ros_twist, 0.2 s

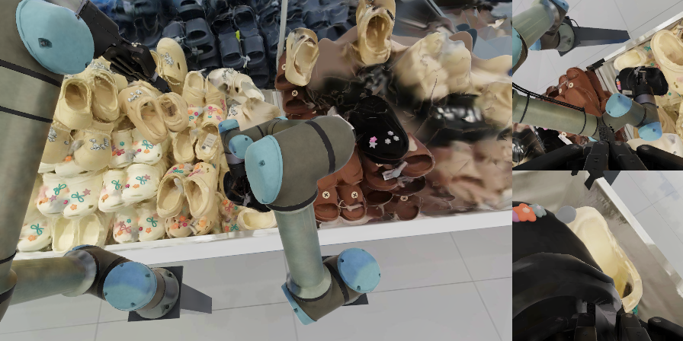R 341 -7 894, -55 -14 -82, -72 58 38, 19. L 343 151 1497, -3 -56 -83, 42 75 -52, 0. Camera -106 -26 1891, 50 -3 -87, -6 -100 -1

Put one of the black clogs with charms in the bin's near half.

right_twist: {linear: {x: 0.000, y: -0.001, z: -0.009}, angular: {x: 0.00, y: 0.00, z: 0.00}}
right_gripper: {position: 0.000}
left_twist: {linear: {x: 0.000, y: 0.000, z: 0.000}, angular: {x: 0.00, y: 0.00, z: 0.00}}
left_gripper: {position: 0.000}
